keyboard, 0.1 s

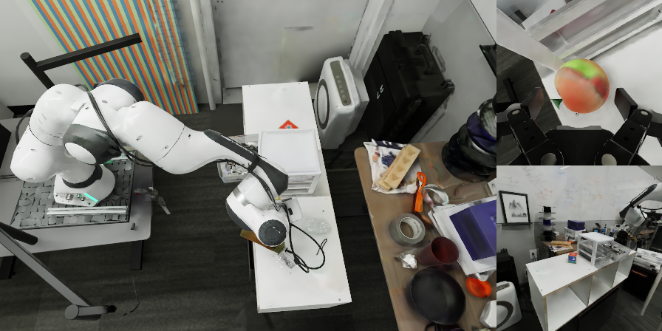R 66 1045 381, 4 85 53, 90 20 -39, 84. Camera 1403, -1 89 45, 100 1 0

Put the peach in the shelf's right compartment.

> f5 w3
